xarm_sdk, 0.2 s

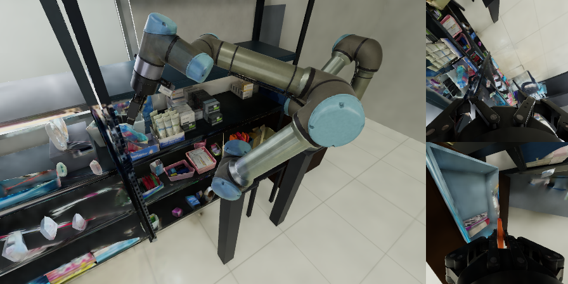R 328 -760 13, 83 -31 -46, 48 -2 88, 20. L 155 621 409, 24 38 -89, -85 53 0, 88. Camera -482 711 785, 65 -42 -64, -54 -84 1
right.set_servo_cartesian([328.4, -760.2, 13.5, 117.8, 7.3, 73.5])
right.set_gripper_position(193)
left.set_servo_cartesian([155.4, 620.6, 409.1, -179.9, 26.7, -122.2])
left.set_gripper_position(850)

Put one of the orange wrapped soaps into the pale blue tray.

right.set_servo_cartesian([331.5, -766.2, -1.4, 117.8, 7.3, 73.5])
right.set_gripper_position(1)
left.set_servo_cartesian([155.3, 620.6, 409.1, -179.9, 26.7, -122.1])
